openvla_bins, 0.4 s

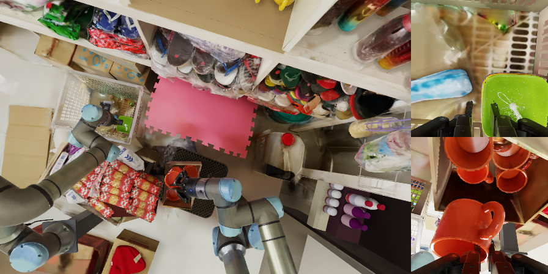R -134 207 964, -72 11 68, 16 99 1, 10. L -504 -81 1280, -4 7 100, 98 18 3, 24. Camera 1202, 4 -6 -100

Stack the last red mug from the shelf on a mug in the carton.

123 134 155 145 139 125 0 128 128 128 128 128 128 69
